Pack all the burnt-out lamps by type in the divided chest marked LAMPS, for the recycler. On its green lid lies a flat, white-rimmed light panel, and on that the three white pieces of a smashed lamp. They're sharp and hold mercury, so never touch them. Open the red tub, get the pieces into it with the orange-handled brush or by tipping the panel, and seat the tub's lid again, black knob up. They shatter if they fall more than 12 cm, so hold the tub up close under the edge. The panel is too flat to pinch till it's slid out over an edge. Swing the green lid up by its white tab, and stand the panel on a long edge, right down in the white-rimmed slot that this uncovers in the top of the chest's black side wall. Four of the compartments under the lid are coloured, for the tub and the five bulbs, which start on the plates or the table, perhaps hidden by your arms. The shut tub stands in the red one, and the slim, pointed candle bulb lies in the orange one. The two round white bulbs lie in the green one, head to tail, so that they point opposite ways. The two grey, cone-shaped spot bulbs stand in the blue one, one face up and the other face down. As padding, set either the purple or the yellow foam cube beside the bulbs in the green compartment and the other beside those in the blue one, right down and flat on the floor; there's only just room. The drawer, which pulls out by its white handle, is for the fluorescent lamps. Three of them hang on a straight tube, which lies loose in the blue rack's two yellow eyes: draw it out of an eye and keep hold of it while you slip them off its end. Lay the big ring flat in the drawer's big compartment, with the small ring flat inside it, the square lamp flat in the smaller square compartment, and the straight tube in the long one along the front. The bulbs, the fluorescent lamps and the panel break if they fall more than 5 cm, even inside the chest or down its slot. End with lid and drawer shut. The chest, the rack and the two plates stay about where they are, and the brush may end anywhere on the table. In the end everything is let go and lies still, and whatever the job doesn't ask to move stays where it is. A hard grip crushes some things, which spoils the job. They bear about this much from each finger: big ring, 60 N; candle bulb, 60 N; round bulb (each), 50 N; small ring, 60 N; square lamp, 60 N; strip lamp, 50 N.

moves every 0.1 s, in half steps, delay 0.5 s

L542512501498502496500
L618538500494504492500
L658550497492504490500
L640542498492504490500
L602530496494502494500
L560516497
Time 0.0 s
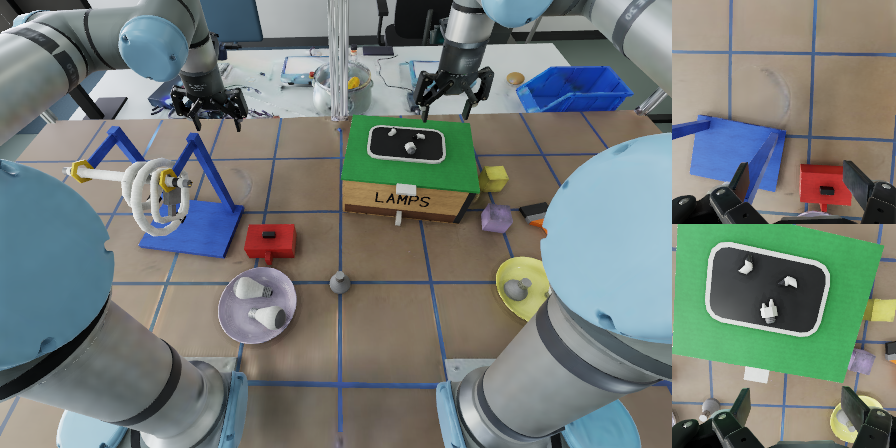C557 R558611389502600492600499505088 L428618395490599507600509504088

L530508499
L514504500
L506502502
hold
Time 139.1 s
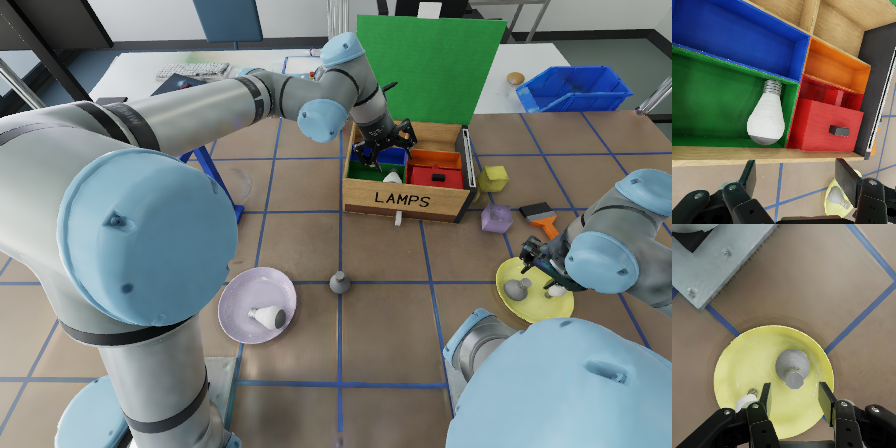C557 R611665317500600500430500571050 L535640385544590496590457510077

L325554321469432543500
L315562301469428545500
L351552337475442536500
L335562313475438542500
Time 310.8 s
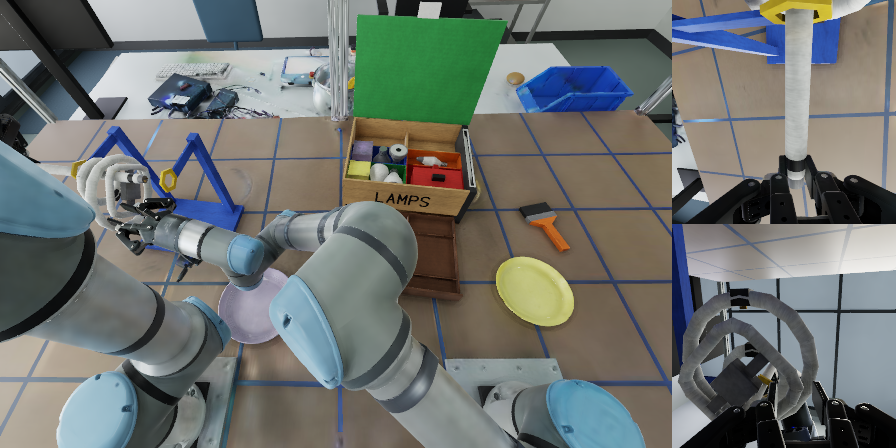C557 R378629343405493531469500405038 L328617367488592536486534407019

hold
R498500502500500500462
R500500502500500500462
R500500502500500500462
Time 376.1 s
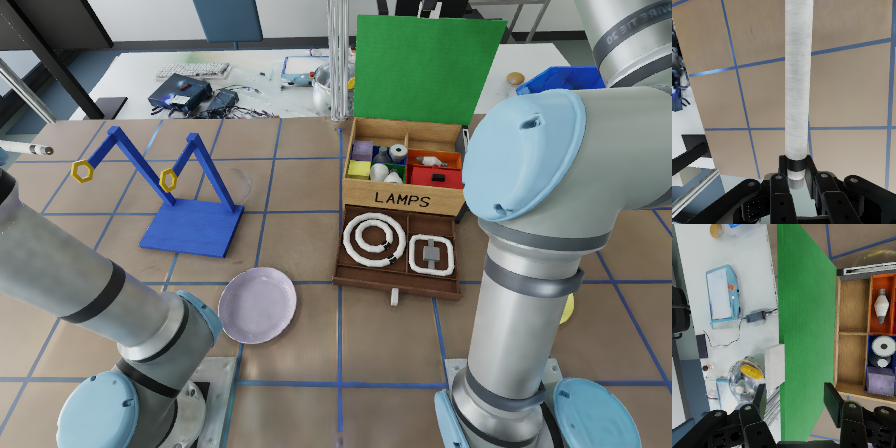C557 R550575447506591542486542410060 L285601374488592536486534407019

hold
hold
hold
hold
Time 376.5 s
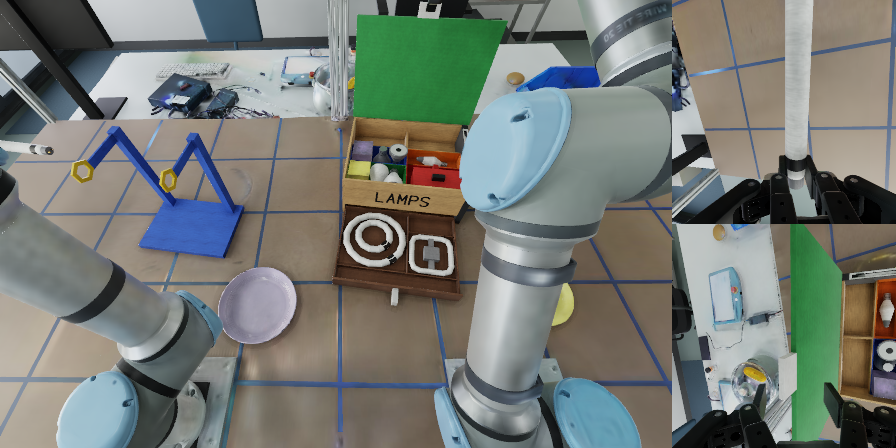C557 R554573450506591542486542410060 L285601374488592536486534407019

hold
L520498508498500498490
L579494529496500494490
L669488553492500488490
L775482571488500482490
R500496498 L745486560490500484490
R500496498 L819484550486502482490
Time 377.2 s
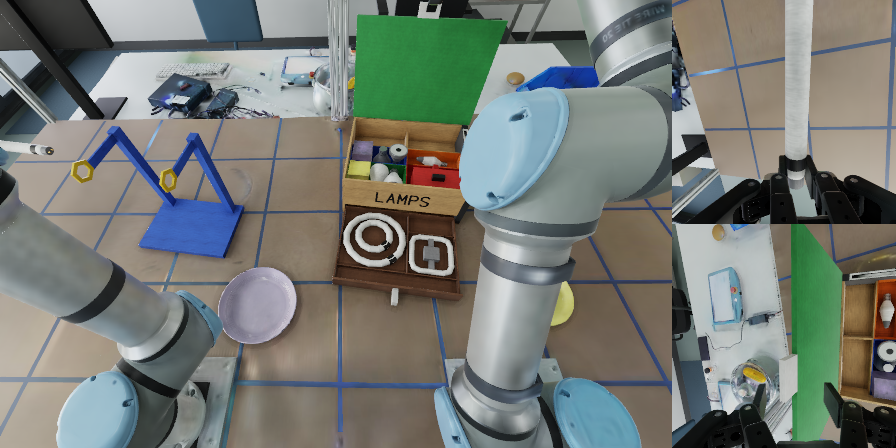C557 R554574450506591541486542410060 L285601374488592536486534407019

L743490530488502486490
L814490511482502486490
L744492500486500490490
L814494473480500488490
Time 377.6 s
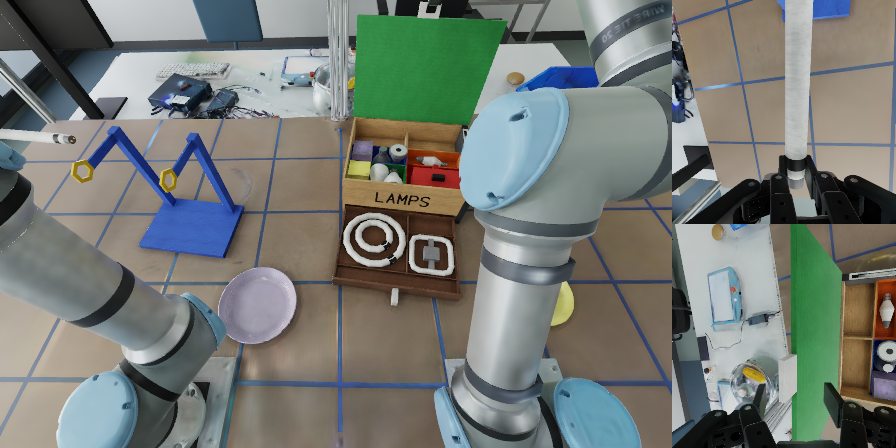C557 R554574450506591541486542410060 L301599379492594534487533406019

L742496470484500492490
L799498435480500492490
L727500442484500494490
L768504405482502494490
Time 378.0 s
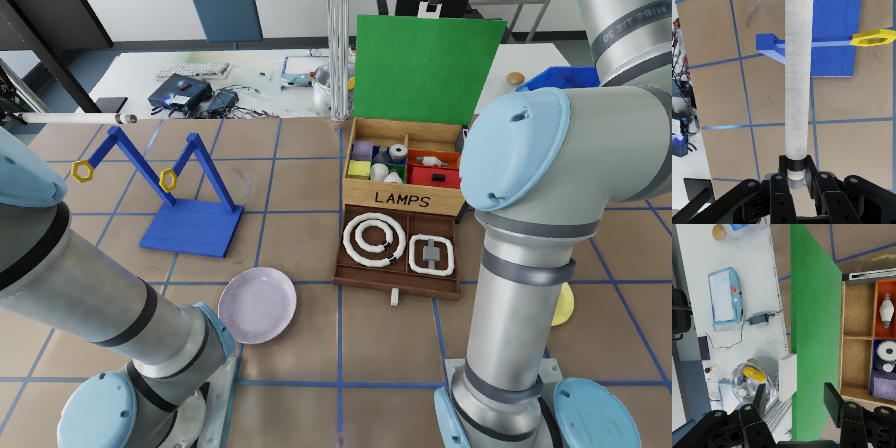C557 R554574450506591541486542410060 L335598385498596528488528405019

L701504421486502496490
L726508388482502498490
L724510368482502500490
L676510389484500502490
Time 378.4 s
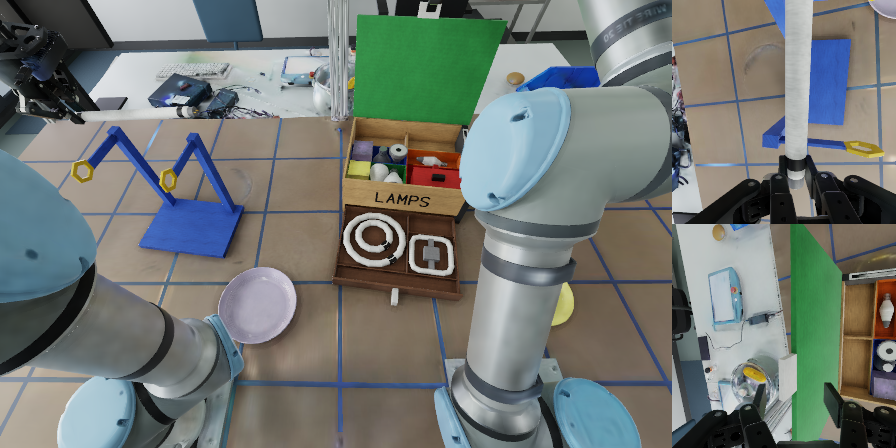C557 R554573450506591541486542410060 L368597381502598521489522403019

L658510387486500502490
L616510408490500502490
L579508435492500502490
L549506457
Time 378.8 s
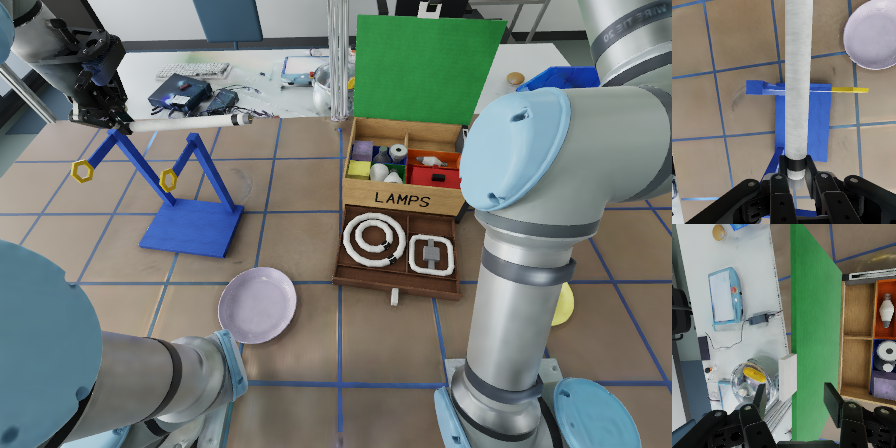C557 R554573450506591541486542410060 L396597371504599515489515402019

L526504476
L512502488
L506502494
L502502496
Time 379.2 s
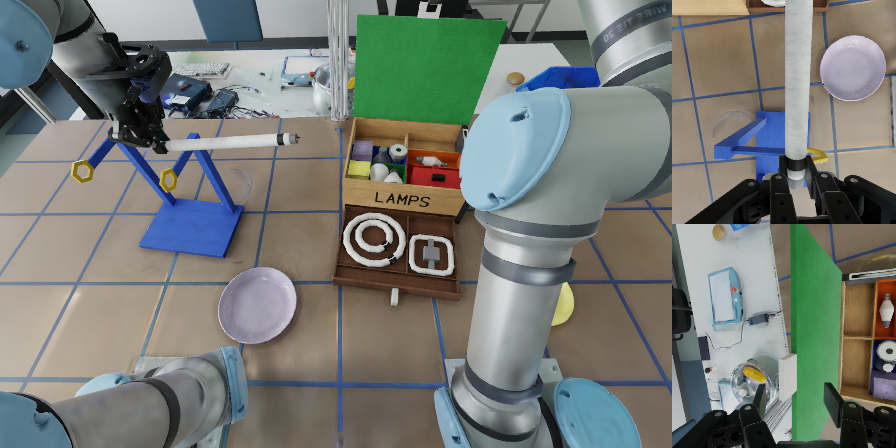C557 R554573450506591541486542410060 L416598358503600509489509401019

hold
hold
hold
hold
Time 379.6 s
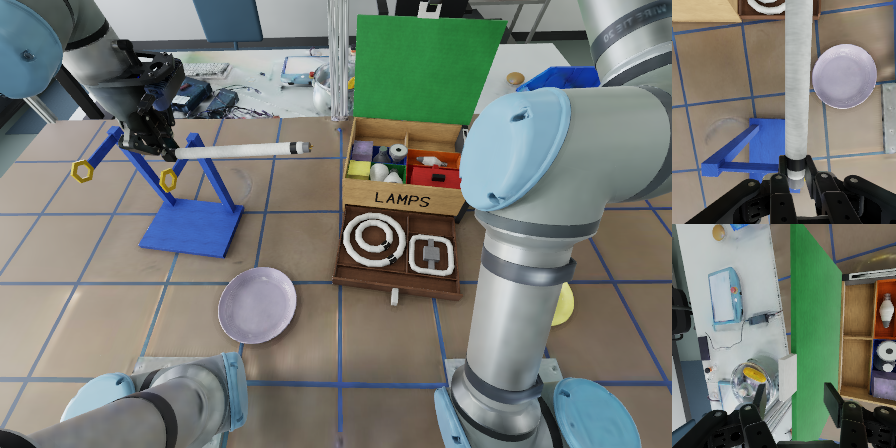C557 R554574450506591541486542410060 L421598354502600508488508401019

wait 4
L508506506
L528526516498500500490
L561554529496500502490
L603592538492502504490
L649630543490502508490
L693666537488502512490
L662638523490502510490
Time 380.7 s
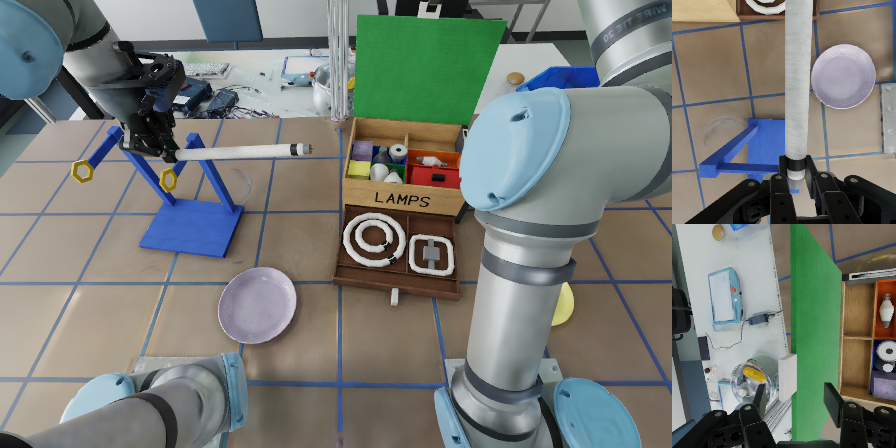C557 R554574450506591541486542410060 L421599354502600507488507401019

L692660505490502512490
L716680478492502516490
L676648475494502512490
L701670449496502516490
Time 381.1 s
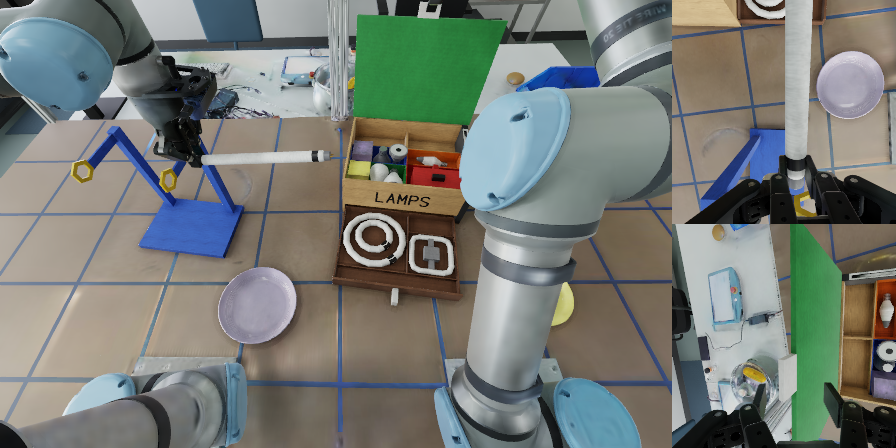C557 R554574450506591541486542410060 L432608358501600505488505401019

L711684420498502518490
L669648429500502514490
L676660403502502516490
L668660385504504516490
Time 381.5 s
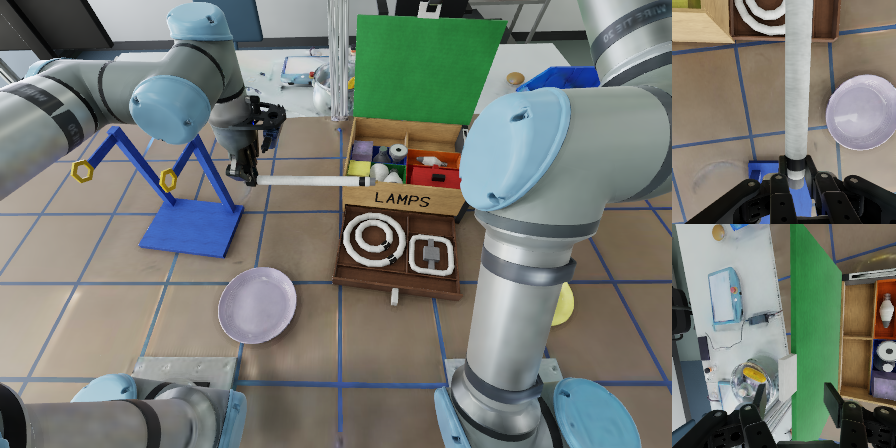C557 R554574450506591541486542410060 L454627360496600500487500401019

L628624404504502512490
L620622396504502512490
L600608400504502510490
L579588417504502508490
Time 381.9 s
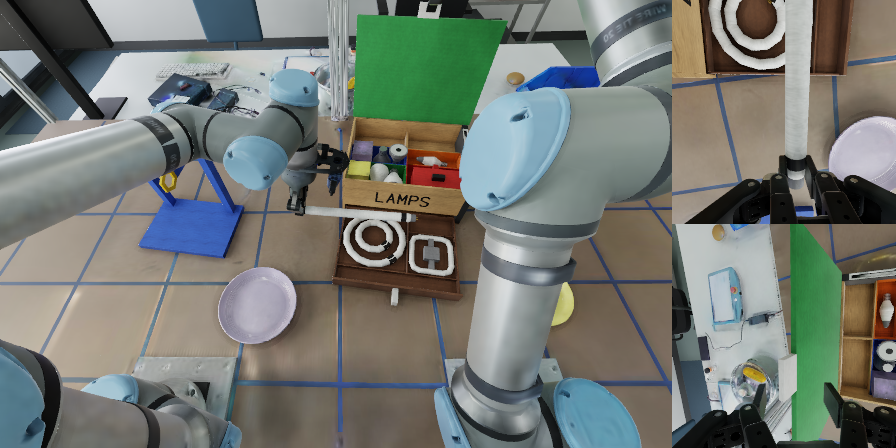C557 R554574450506591541486542410060 L478647354489599499486498401019

L555562439504502506490
L531538461
L518520478
L508510488
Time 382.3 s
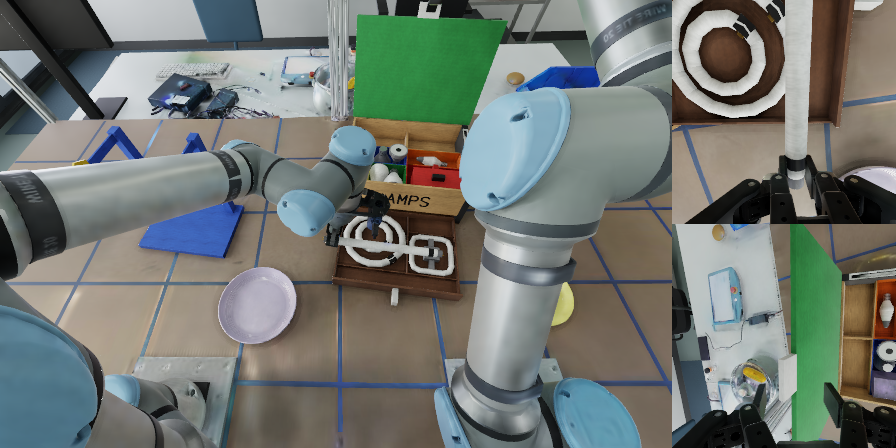C557 R554574450506591541486542410060 L493662343485599501485499401019

L504506494
L502504496
hold
hold
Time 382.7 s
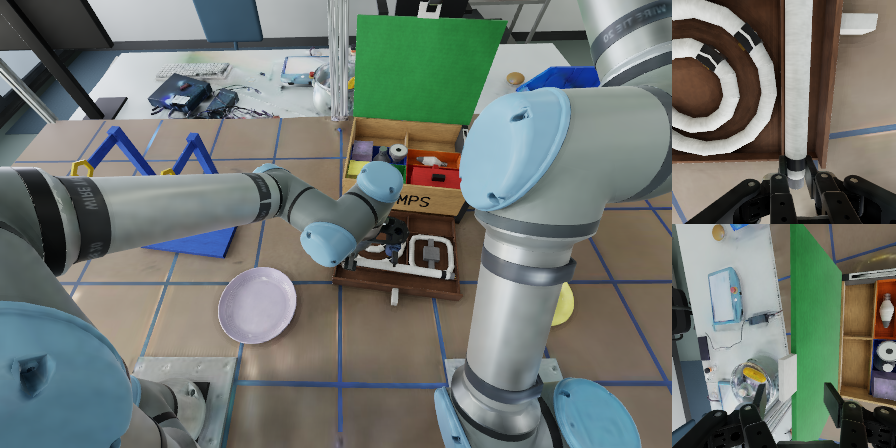C557 R554574450506591541486542410060 L502672334482598503484500401019

hold
hold
hold
L500510500
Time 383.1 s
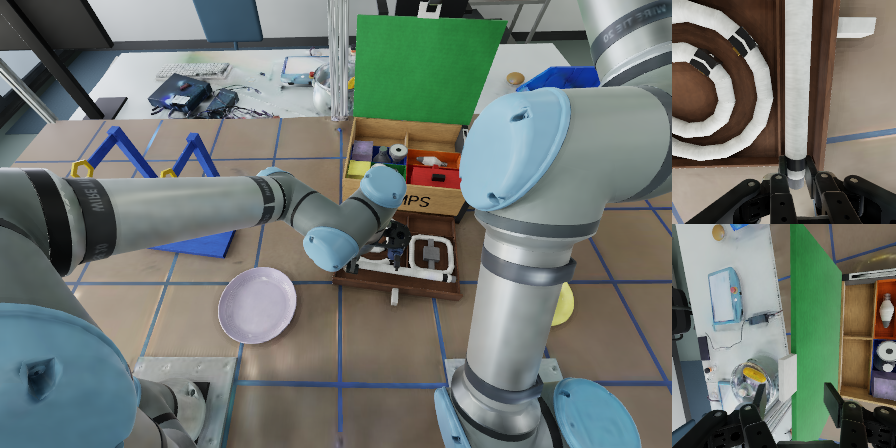C557 R554574450506591541486542410060 L503673333481598503484500401019

L500522498
L502534498
L502542496
L504546496
L502542498
L502536498
L502528498
L500522500
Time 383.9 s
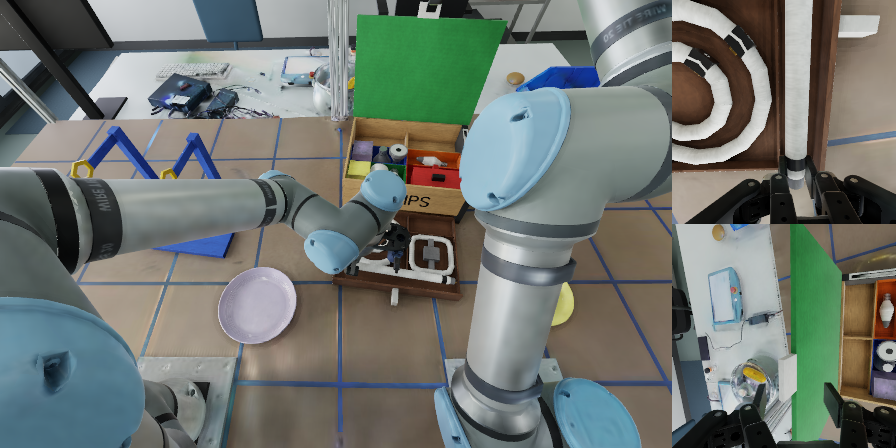C557 R554574450506591541486542410060 L503675332481598503484500401019

L500514500
L500510500
L500506500498500500514
L500502500498500500509
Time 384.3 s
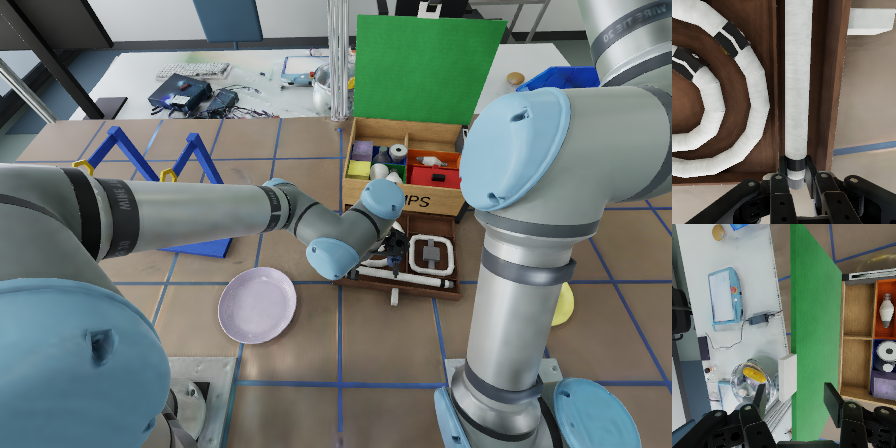C557 R554574450506591541486542410060 L503680332481598503484500401019

L500502500500500500509
L500500500500500500509
L502498502500500500509
L502498502
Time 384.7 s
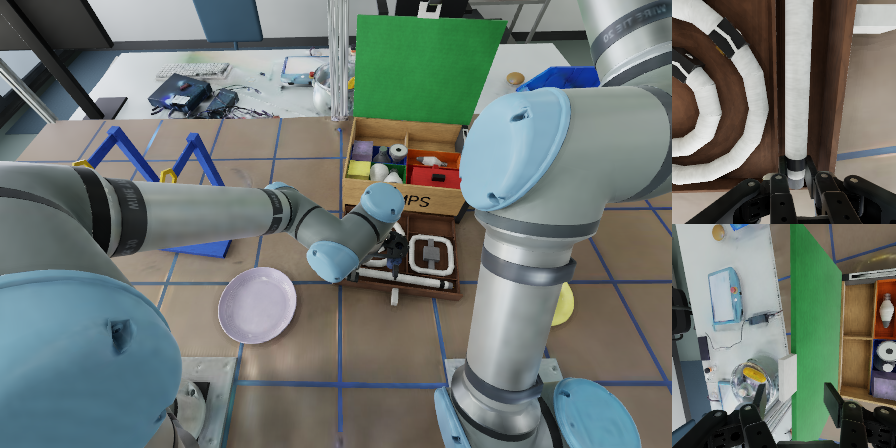C557 R554574450506591541486542410060 L504682332481598503484500401019

hold
hold
hold
hold
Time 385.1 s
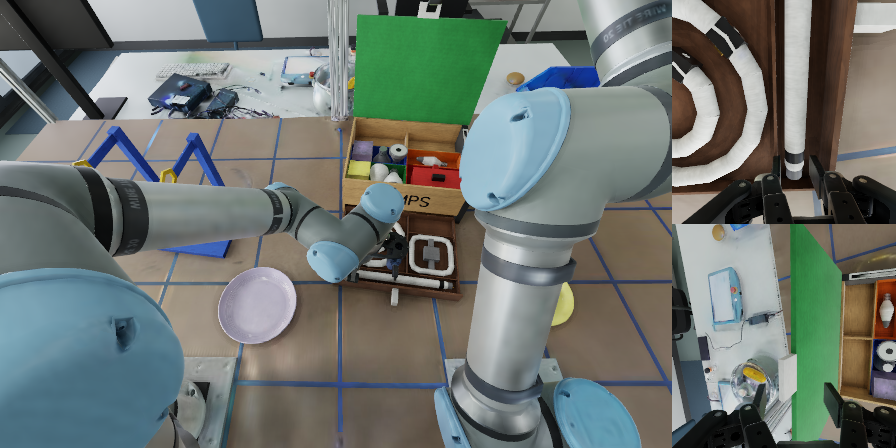C557 R554574450506591541486542410060 L503683332481598503484500401029

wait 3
L498470500
L498438500
L492422490504502492486
L486416482510502484486
L480422472514502478472
L473430464516502474472
L480448472514500478480
L486466480510500484486
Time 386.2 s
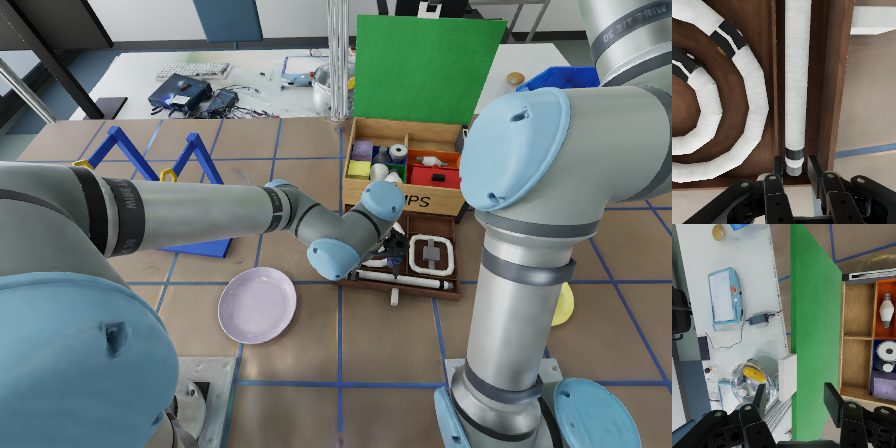C557 R554574450506591541486542410060 L504680332481598503484500401028

L492480488506500492494
L496490494
L498494496
L498496498
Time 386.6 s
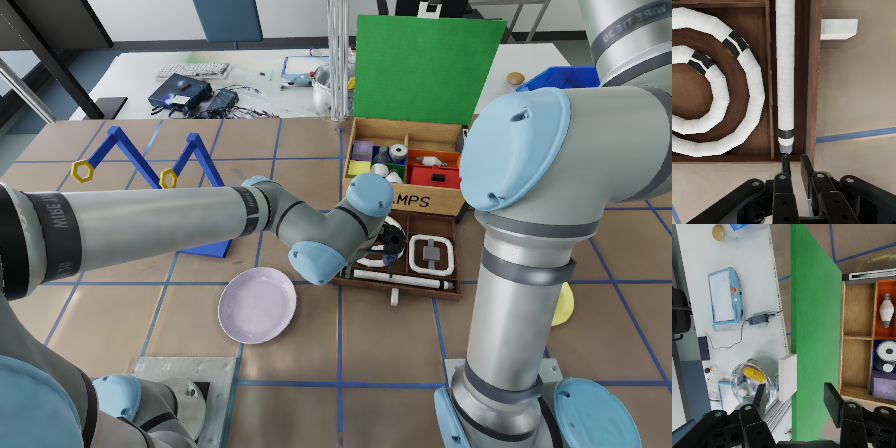C557 R554574450506591541486542410060 L502671330487599506484504401014

hold
hold
hold
hold
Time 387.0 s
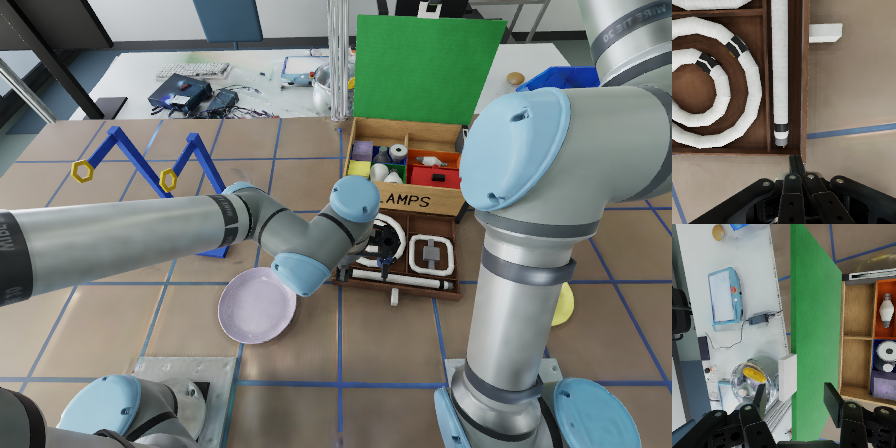C557 R554574450506591541486542410060 L500667327493599510484509402000

hold
L498508490500500498500
L498514480502500494500
L495520470504500492500
